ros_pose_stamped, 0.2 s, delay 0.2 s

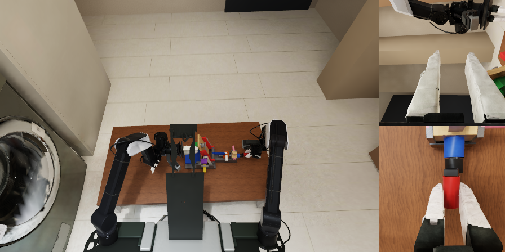R 386 -340 347, 1 49 -87, 100 -3 0, 16. L 322 -37 521, -7 -100 4, 7 -4 -100, 29. Camera -175 -26 1455, 57 1 -82, 0 -100 -2
right_pose: {position: {x: 0.3857, y: -0.3404, z: 0.3470}, orientation: {x: -0.696, y: -0.672, z: -0.182, w: 0.178}}
right_gripper: {position: 0.0158}
left_pose: {position: {x: 0.3221, y: -0.0368, z: 0.5209}, orientation: {x: 0.051, y: 0.692, z: -0.720, w: 0.003}}
left_gripper: {position: 0.0287}

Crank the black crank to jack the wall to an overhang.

right_pose: {position: {x: 0.4117, y: -0.3412, z: 0.3186}, orientation: {x: -0.694, y: -0.672, z: -0.186, w: 0.180}}
right_gripper: {position: 0.0000}
left_pose: {position: {x: 0.3222, y: -0.0369, z: 0.5209}, orientation: {x: 0.050, y: 0.692, z: -0.720, w: 0.002}}
left_gripper: {position: 0.0293}
